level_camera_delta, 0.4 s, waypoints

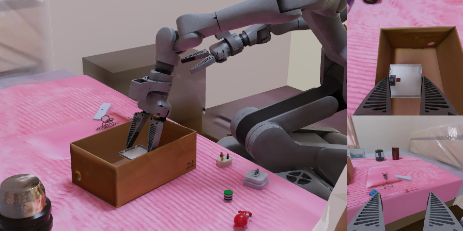R 58 671 2144, -90 37 -24, -27 -3 96, 119. L -101 720 1472, -29 92 -26, -70 -1 72, 82. Camera 833, 0 38 92, 100 0 0

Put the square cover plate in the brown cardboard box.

L501551497499500500460
